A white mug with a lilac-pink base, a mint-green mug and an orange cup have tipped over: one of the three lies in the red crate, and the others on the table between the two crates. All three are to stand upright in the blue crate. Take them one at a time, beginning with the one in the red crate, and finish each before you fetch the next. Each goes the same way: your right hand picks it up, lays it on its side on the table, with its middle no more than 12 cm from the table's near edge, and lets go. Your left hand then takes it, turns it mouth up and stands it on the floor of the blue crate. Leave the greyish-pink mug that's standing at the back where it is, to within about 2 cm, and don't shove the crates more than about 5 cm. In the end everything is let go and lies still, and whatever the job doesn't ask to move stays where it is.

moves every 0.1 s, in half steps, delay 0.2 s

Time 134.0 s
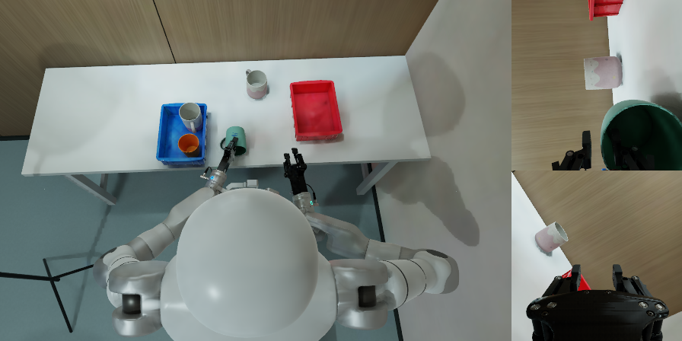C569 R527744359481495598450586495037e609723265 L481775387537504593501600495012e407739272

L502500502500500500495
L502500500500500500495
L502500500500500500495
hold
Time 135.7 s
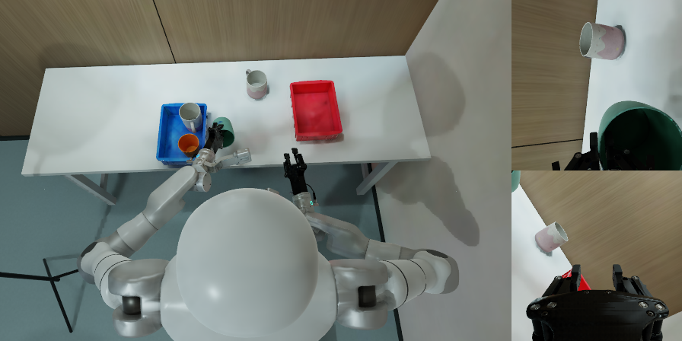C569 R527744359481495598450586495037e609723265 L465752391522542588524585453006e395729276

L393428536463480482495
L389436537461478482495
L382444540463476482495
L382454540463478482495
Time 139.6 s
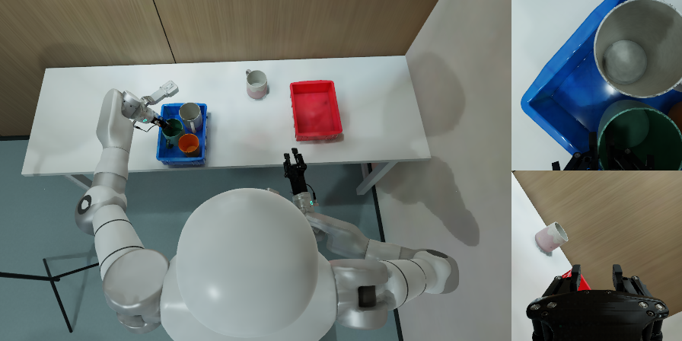C569 R527744359481495598450586495037e609723265 L415777404523593529573503432020e403704306

L497480495
L493464493
L489440492
L489420492
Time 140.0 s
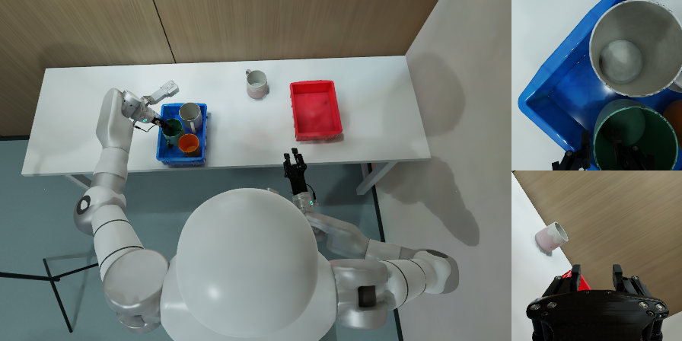C569 R527744359481495598450586495037e609723265 L415774403524593529573503432023e401703306

L490416498
L494424501
L498444502
L497458504e486468499
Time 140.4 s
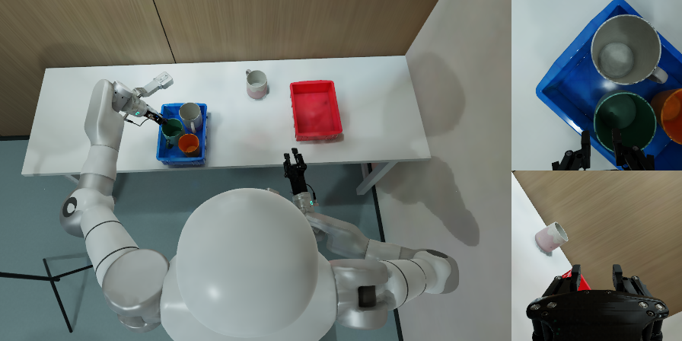C569 R527744359481495598450586495037e609723265 L414759402524593529573502432023e396699304

L496478501e490476500
L491488502
L496498499
hold
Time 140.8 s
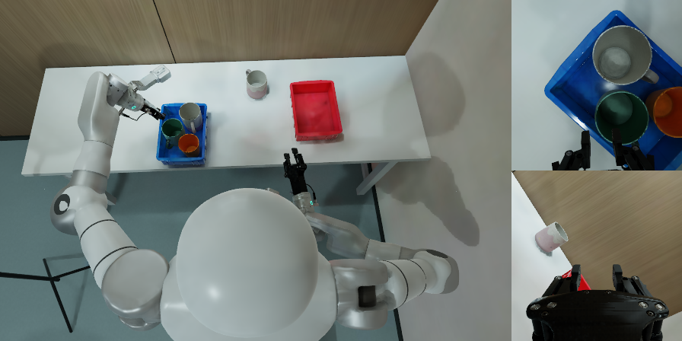C569 R527744359481495598450586495037e609723265 L414754402524593529573503432023e395695304

hold
hold
hold
hold
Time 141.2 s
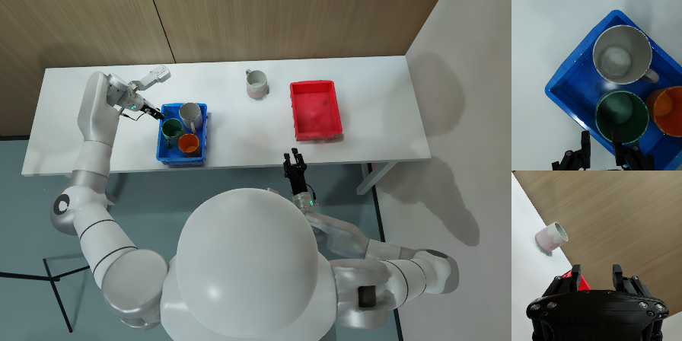C569 R527744359481495598450586495037e609723265 L414754402524593529573503432023e395694304

hold
hold
hold
hold
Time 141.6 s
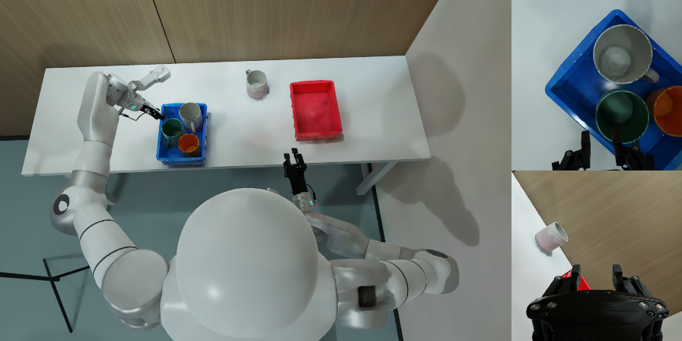C569 R527744359481495598450586495037e609723265 L414754402524593529573503432023e395694304

hold
hold
hold
hold
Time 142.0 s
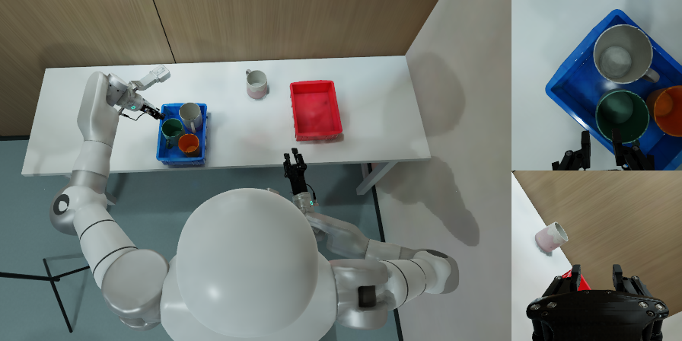C569 R527744359481495598450586495037e609723265 L414754402523593529573503432023e395694304

hold
hold
hold
hold
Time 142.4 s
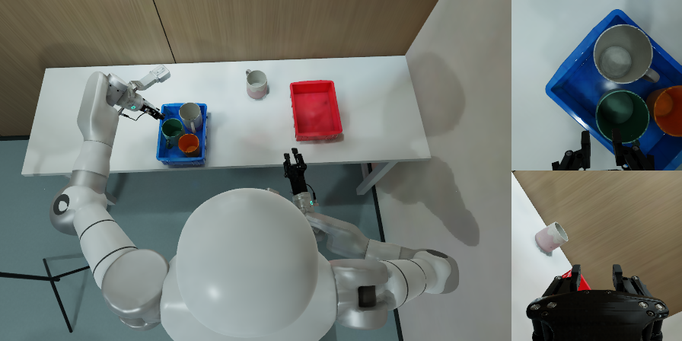C569 R527744359481495598450586495037e609723265 L414754402523593529573503432023e395694304

done
